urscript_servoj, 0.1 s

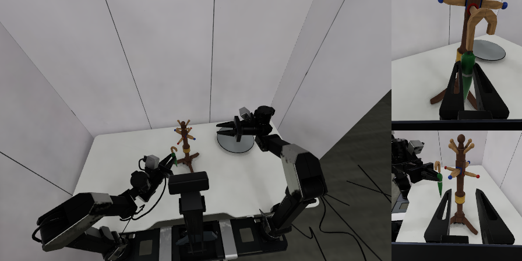R joints 6 96 -65 -26 77 -5, 326 -143 297, 13 99 -2, 99 -13 -1, 35. L joints -54 88 -22 -65 16 -6, 270 70 205, 80 -60 -2, -59 -80 12, 17. Camera -122 -13 809, 66 -4 -75, -10 -99 -3
servoj([0.1052, 1.6836, -1.1335, -0.4598, 1.3393, -0.0861]) # right
rq_move(162) # right
servoj([-0.9365, 1.5306, -0.3830, -1.1364, 0.2875, -0.1090]) # left
rq_move(210) # left

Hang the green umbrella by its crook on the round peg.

rq_move(161) # right
servoj([-0.9246, 1.5636, -0.4117, -1.1534, 0.2673, -0.1066]) # left
rq_move(255) # left
